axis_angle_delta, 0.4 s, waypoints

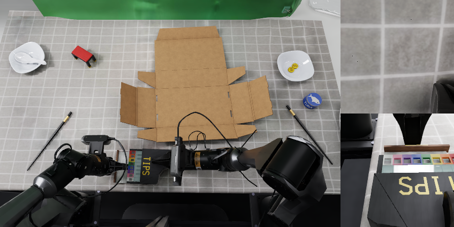R 129 59 61, 3 93 -38, 100 -3 0, 0. L 115 210 19, 9 -17 -98, -3 -99 17, 0. Camera 2 2 856, 34 2 -94, 2 -100 -2

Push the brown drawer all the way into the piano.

right position: 0.0 -0.3 -1.3; rotation: -0.90 0.31 -0.29 1.8
left position: 0.3 -3.2 0.2; rotation: -0.32 -0.70 0.65 1.1
